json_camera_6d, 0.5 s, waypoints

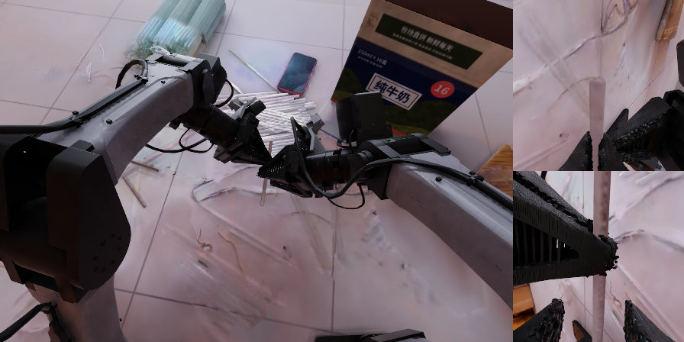R 25 10 483, -81 13 58, 57 44 70, 41. L 20 -23 505, 77 48 43, 59 -28 -76, 6. Camera 570, 2 -43 -90
{"right": {"position": [0.025, 0.010, 0.483], "rotation": [0.168, -0.888, 0.429, 0.565, 0.443, 0.696], "gripper": 0.041}, "left": {"position": [0.020, -0.023, 0.505], "rotation": [0.247, -0.832, 0.496, 0.593, -0.276, -0.757], "gripper": 0.006}}

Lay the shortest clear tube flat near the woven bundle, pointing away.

{"right": {"position": [0.022, 0.015, 0.484], "rotation": [0.149, -0.881, 0.449, 0.553, 0.451, 0.700], "gripper": 0.040}, "left": {"position": [0.019, -0.022, 0.505], "rotation": [0.244, -0.834, 0.494, 0.590, -0.276, -0.758], "gripper": 0.001}}
